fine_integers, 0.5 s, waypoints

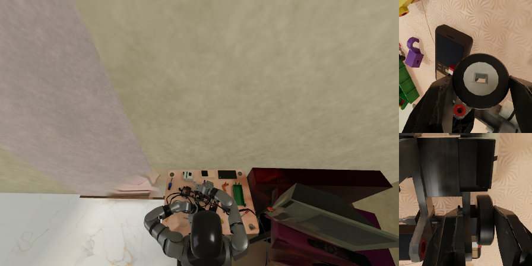R 306 -21 37, -1 -1 -100, 94 -34 0, 23. L 204 18 61, 10 -54 -84, 10 84 -53, 43. Camera -55 50 1145, 64 0 -77, 2 -100 2
30593,-2091,3735,25665,18014,-199,2347,20433,1807,6139,1089,28989,-8406,4333

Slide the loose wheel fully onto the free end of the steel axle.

30618,-2099,3724,25648,18016,-183,0,20697,1162,5778,3151,26312,-4887,0
